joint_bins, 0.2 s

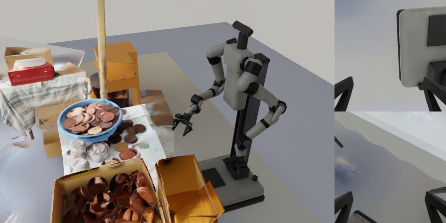R joints 25 10 -33 -120 -14 50 -2, 443 40 44, 62 35 -70, 49 -87 0, 89. L joints 54 37 10 -114 13 48 -7, 123 295 -167, 9 -1 -100, -8 -100 0, 89. Torso joints 680. Base. Camera 999 1470 1256, -26 -78 -56, -95 32 0

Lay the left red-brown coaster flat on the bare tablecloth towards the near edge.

128 128 128 128 128 128 128 253 128 128 128 128 128 128 128 252 128 135 132 128
